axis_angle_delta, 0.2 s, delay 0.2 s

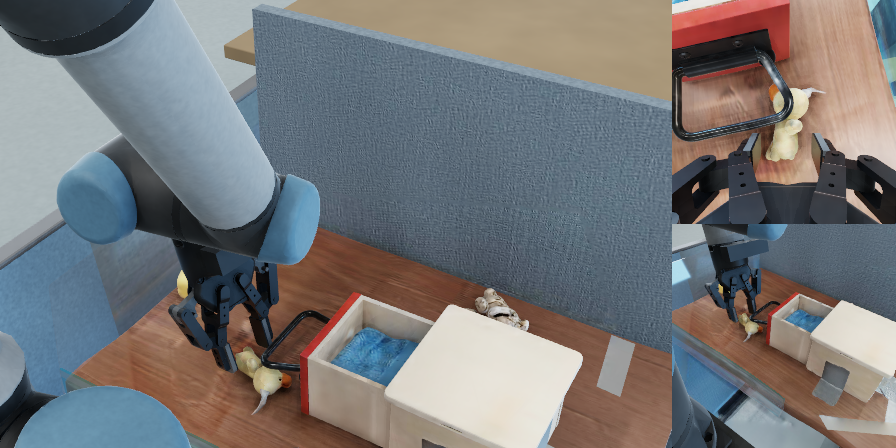R 302 116 38, -6 -30 -95, -98 21 -1, 44. Camera -243 -324 717, 69 41 -59, 51 -86 0

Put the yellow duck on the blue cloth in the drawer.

position: -0.1 -0.4 -1.2; rotation: -0.59 0.81 0.00 0.5; gripper: 0.4
